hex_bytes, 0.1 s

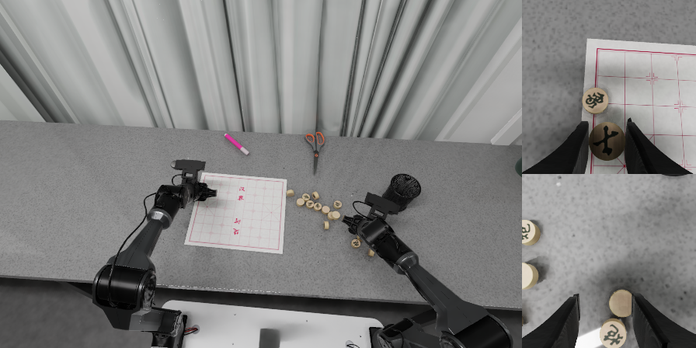R 308 838 380, 14 88 46, 90 8 -43, 38. L -196 840 512, 8 82 56, 99 -3 -10, 25. Camera 905, 0 82 57, 100 0 0

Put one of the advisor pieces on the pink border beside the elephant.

8008008007FF8017F8A258068017FD80D8017FAD31
